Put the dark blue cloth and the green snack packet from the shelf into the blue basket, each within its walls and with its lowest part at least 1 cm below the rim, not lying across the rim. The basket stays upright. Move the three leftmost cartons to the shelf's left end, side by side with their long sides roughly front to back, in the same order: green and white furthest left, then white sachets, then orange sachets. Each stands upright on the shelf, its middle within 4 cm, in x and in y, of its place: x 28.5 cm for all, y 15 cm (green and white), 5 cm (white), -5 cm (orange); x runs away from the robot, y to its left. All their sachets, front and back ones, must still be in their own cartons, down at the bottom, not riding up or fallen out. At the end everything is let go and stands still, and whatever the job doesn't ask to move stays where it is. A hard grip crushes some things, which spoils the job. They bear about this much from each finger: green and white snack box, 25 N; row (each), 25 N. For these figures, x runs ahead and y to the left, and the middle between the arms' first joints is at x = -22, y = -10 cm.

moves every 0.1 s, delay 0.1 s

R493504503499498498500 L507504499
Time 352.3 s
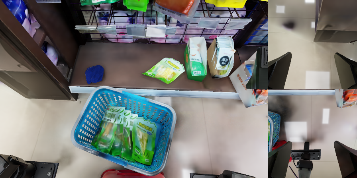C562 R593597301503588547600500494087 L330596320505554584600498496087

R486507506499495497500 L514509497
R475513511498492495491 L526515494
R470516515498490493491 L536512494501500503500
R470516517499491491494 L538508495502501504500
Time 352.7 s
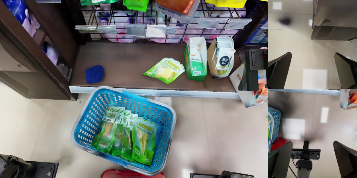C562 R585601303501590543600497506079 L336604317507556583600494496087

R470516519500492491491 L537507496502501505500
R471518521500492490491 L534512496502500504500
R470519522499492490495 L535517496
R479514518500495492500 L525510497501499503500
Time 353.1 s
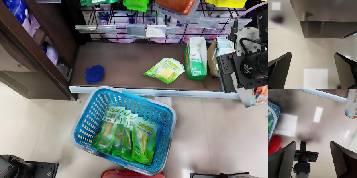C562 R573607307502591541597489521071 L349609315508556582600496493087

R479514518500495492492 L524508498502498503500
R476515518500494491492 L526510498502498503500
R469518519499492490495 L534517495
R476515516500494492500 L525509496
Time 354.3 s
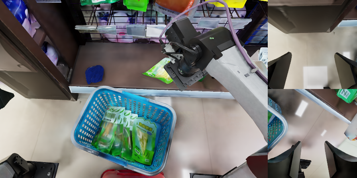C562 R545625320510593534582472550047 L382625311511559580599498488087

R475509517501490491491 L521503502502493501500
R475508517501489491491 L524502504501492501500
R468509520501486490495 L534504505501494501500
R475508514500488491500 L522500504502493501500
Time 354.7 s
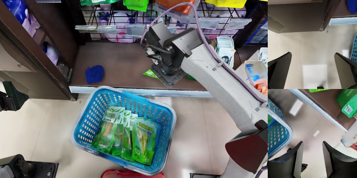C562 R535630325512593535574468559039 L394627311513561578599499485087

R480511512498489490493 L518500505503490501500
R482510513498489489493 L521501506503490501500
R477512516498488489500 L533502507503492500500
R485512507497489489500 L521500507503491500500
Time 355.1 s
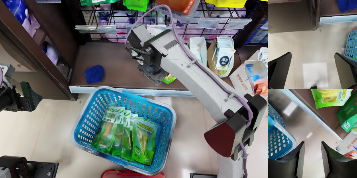C562 R525635331512592537566465566033 L406629311513562577599500484087

R494515504495490488500 L519501511503489500500
R501515505496490488500 L522504514503488500500
R501517510497490488500 L532504516503490500500
R503514506497492490500 L521499515504490499500
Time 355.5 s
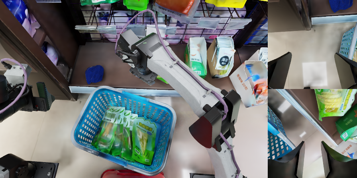C562 R522641333515593535557463573033 L416633312510565575599501486087

R502512508498492491500 L518496521506488498500
R502510509499493493500 L522491528508488497500
R502511511500492493500 L532493533507489497500
R502509509500494494500 L525490529507491497500
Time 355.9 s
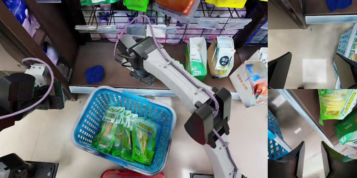C562 R522645335518593532550463578033 L424639316504568573600503492087

R503507508500496495500 L524489530508490496500
R504506506500497495500 L526490532508489496500
R503506506500497495500 L534494535507489497500
R503504505501498496500 L527494529506491497500
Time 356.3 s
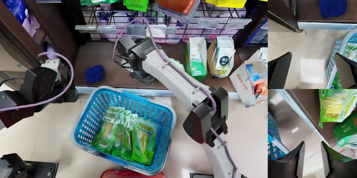C562 R522647336518593533547463580033 L432641323499568573600503498087

R503504505501498496500 L525494529506491497500
R503503504501499496500 L526495530506490497500
R504503503500499496500 L533498534506490497500
R505503502500499495500 L525498526505492498500
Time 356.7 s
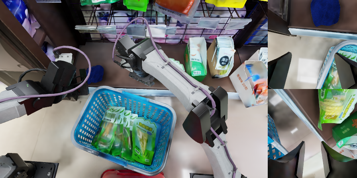C562 R522647336518593534547462580033 L441644331495568573600503504087

R505503502500499496500 L520501526505493498500
R504503501500499496500 L517502527506493498500
R503502501 L518504529505494498500
R502502500 L514506527505495499500
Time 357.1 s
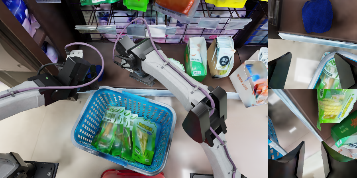C562 R522647337520592534545460580033 L447648337493568573600502508087

L510504524505496499500
L507501522506496499500
L505499520506496499500
L505498519506497499500
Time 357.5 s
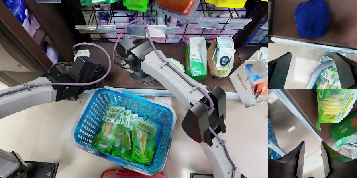C562 R523648337521592534545460580033 L450652341493569572600502508087

L503496517505497499500
L502496517505497499500
L501497517505497500500
L501498518505497500500
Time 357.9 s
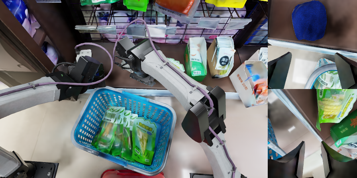C562 R523648337521592534545460580033 L451654342493568573600501508087

L500498517504497500500
L499495516504497500500
L498493514504497500500
L498493513504497500500
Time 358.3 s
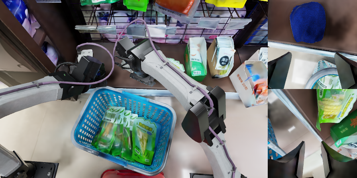C562 R523648337521592534545460580033 L452655344493568573600501509087

L498494511504497500500
L498494511504497500500
L498494509503498501500
L498496507502498501500
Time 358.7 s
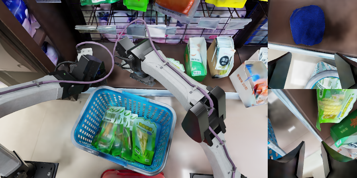C562 R523648337521592534545460580033 L452654346493566575600500510087

L498498503
L498500501
hold
hold
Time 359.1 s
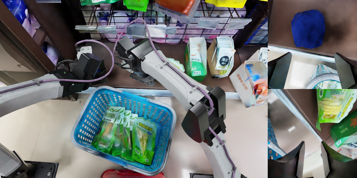C562 R523648337521592534545460580033 L451653347491565576599500511087

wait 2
R501503502 L498503501497501500500
R503507505502500499500 L497506503495501500500
R507517510504499498500 L495513508489501499500
R510526514506498496500 L494521508482502498500
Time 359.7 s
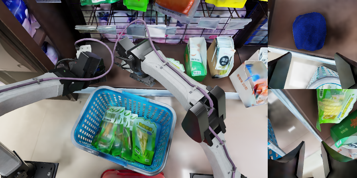C562 R523651337522592534544460580033 L450653350490565575599500513087

R512525519508498497500 L494528508477503498500
R512517526511498499500 L493532504473504497500
R509509528512499501500 L495533499474505498500
R508506526510499501500 L497532494477506498500
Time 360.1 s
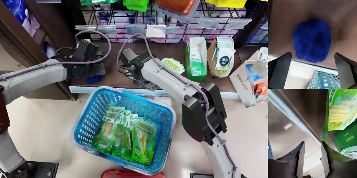C562 R527664340526590535540457581033 L447659359490577563599500515087

R504498521509499501500 L500525487482506498500
R504499518507499501500 L502522487487506498500
R506503514505500500500 L503519490490505498500
R507504512504500500500 L504517494493504498500
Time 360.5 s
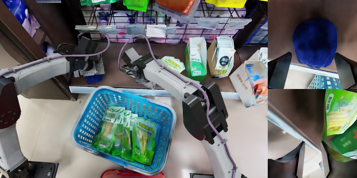C562 R527665344523589540541454579033 L446666359492583555599501513087

R508505510503500499500 L503516496494503499500
R507504508 L504514496495503498500
R506504507 L503513498496502498500
R506505506 L503512499496502498500
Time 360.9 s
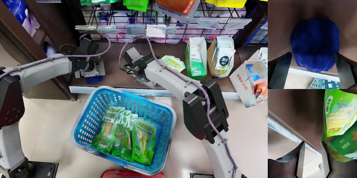C562 R527665345523588541541453578033 L445669360492585553599502512087

R506505506 L503509499497502498500
R507505505 L504509499497502498500
R507505505 L504509499497502498500
R507505504 L504508499497502497500
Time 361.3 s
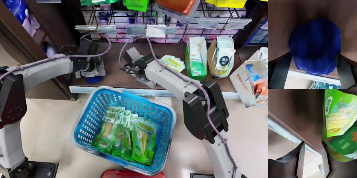C562 R527665345522588542541453578033 L445671361492585552599502512087

R507504504 L504507498497502497500
R506504503 L504505497498502497500
R504502503 L505504496498502498500
R502502501 L505504496497503498500
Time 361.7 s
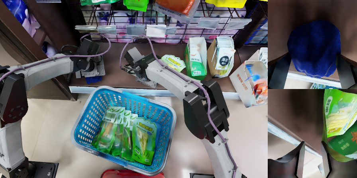C562 R529666346524588542540452578033 L445671361492585552599502513087

L505505495497503498500
L504504495497502498500
L503503496
L502503497
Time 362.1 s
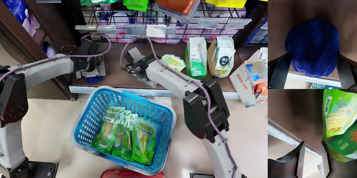C562 R529666347524587543540451577033 L446672361494586551599500511087

L501502497
L500502498
hold
hold
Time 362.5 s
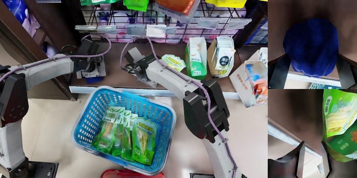C562 R529666347524587543540451577033 L446672361495586550599500510087

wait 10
R498494496
R496488493
R493475487
R491462482
R493455485503499499500
R496449492508498500500
R502452500510498500500
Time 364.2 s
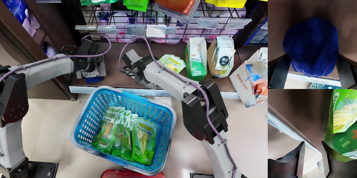C562 R528664343526587541537452579033 L446672361495586550599500510087

R506457504511498500500
R506467507510498500500
R505474508509497500500
R501475508508498502500
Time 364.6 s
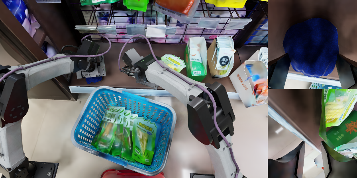C562 R530661343528585545534447578033 L446672361495586550599500510087

R498472508508498503500
R497469508508499504500
R497469507508499504500
R497469505508499504500
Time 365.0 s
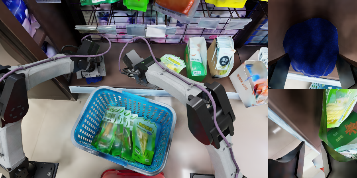C562 R530661343528584546532447578033 L446672361495586550599500510087

R498470505507500504500
R498472504506500504500
R498481504505500502500
R498492503
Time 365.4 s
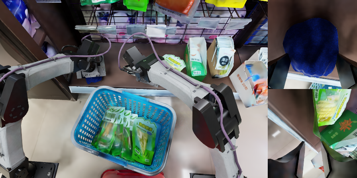C562 R530654344526582551534443575033 L446672361495586550599500510087

R498499502
R498501501
R498501501
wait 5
R500502501
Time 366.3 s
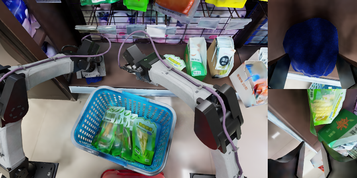C562 R530653345526582552534442574033 L446672361495586550599500510087

R500503500
R500503500
R500503500
R500503500
R500503500
R500503500
R500503500
R500503500499500500514
R500504500499500500514
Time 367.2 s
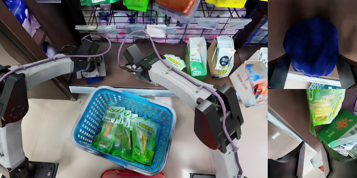C562 R530653345526581552534442574037 L446672361495586550599500510087

R501508503499500500509
R502513505
R503518509
R505520511
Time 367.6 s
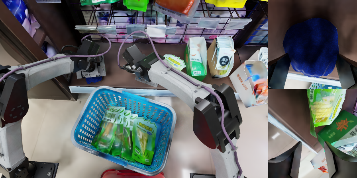C562 R529655346525581552534442574046 L446672361495586550599500510087

R507521512
R507520511
R505517508
R504516506
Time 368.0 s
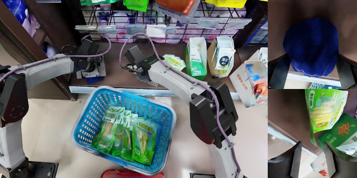C562 R531660349526581553534441573046 L446672361495586550599500510087

R503515505
R504516504498498500500
R505516503497498500500
R504514502497498501500
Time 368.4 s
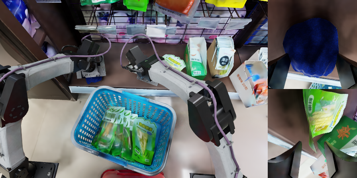C562 R531661352526580554533440573046 L446672361495586550599500510087

R505516501497499501500
R504518500496499500500
R504519498496499500500
R503517497495499500500
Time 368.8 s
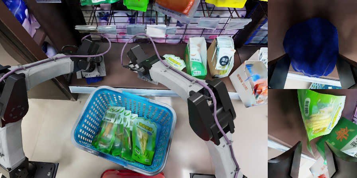C562 R532663353526580554533440573046 L446672361495586550599500510087

R503513497496499501500
R503511496496499501500
R503511496496499501500
R503511496496499501500
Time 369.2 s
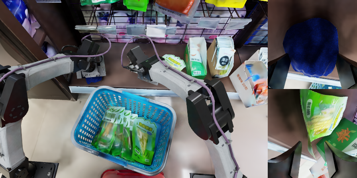C562 R532663353526580554533440573046 L446672361495586550599500510087

R503510496496499501500
R502509495497499500500
R501507496
R500504498
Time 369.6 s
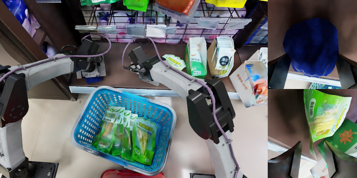C562 R533666352525582552533443575046 L446672361495586550599500510087

R499500500
hold
hold
hold
R499500500500500500460 L500500500500500500460
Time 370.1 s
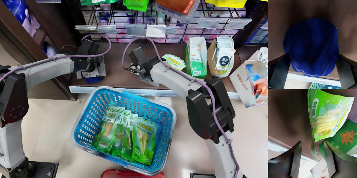C562 R533666352525582552533443575046 L446672361495586550599500510087

R499499500500500500460 L500500500500500500460
R499499500500500500472 L499500500500500500460
L499499500500500500460
L499500500500500500460
